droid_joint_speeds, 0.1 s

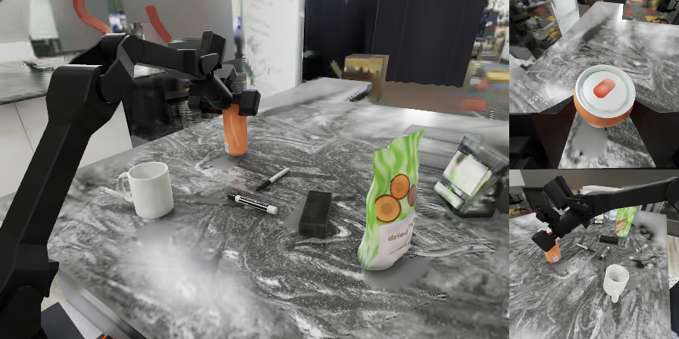R joints 20 135 119 -24 0 0, 606 219 132, 73 26 -63, 34 -94 1, 61. Camera 27 -372 373, 66 60 -45, 66 -75 -3

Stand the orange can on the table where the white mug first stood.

[-0.01, 0.07, -0.06, 0.12, -0.02, -0.01, 0.76]
